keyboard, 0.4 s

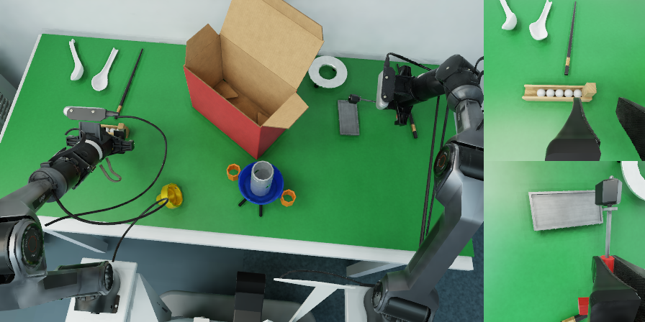R 366 797 487, -29 92 27, 12 -25 96, 14. L -306 780 390, 5 71 70, 100 1 -9, 43. Camera 861, 0 93 38, 100 0 0

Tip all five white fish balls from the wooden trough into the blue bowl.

R> a16 r13 s20 i1 l1 x14 L> x1
